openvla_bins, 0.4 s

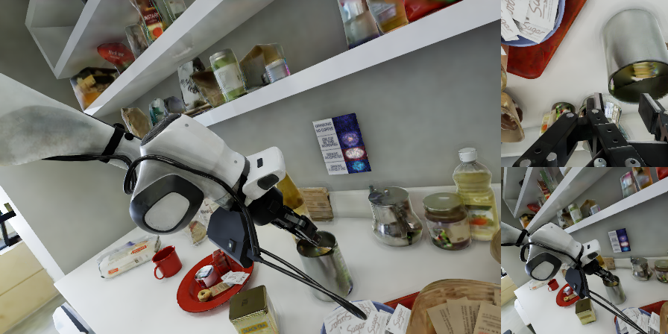R 113 137 493, 71 56 43, -50 -4 87, 39. Camera 477, -37 -89 -25

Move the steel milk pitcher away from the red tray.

153 148 141 128 128 128 112
